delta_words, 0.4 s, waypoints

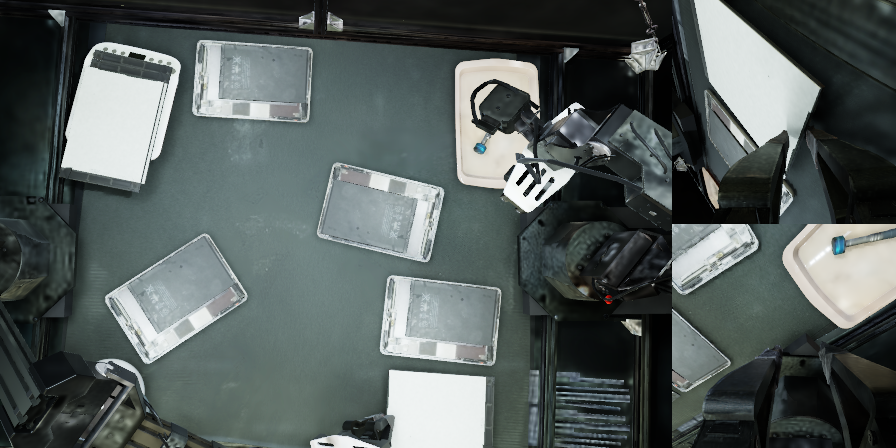R 307 676 119, 1 100 0, 65 0 76, 26. L 130 816 -271, 69 69 21, -66 72 -19, 12. Camera 840, 6 100 7, 100 -6 0

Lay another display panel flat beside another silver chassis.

R down 1 near 1 cw 1 open 1 L left 3 near 2 tipnear 3 tipleft 11 open 13
